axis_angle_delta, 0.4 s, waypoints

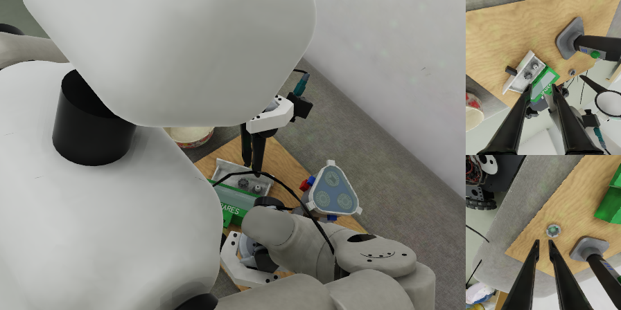R 176 -51 53, 0 0 -100, 77 64 0, 11. L 271 99 86, -24 -36 -90, -22 -89 41, 31. Camera -46 -261 819, 34 44 -83, 79 -61 0

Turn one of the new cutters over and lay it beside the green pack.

right position: 0.0 0.0 0.0; gripper: 1.0
left position: -0.9 1.2 -3.1; rotation: 0.85 -0.52 0.09 25.8; gripper: 3.0
